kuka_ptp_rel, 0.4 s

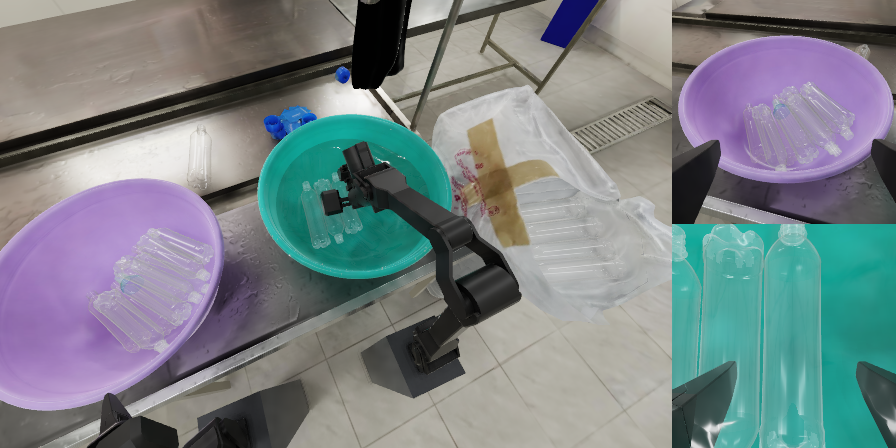R joints 3 99 69 -31 0 9, 420 -208 89, 49 3 -87, -8 -99 -8, 70. L joints 18 31 87 -82 0 1, 90 260 374, 85 28 -44, 31 -95 -1, 86. Camera 49 -19 716, 44 -17 -88, -36 -93 0

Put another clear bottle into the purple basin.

R: PTP_REL {A1 0.04, A2 0.60, A3 0.07, A4 0.09, A5 0.07, A6 0.16}
R: GRIP(63.9)
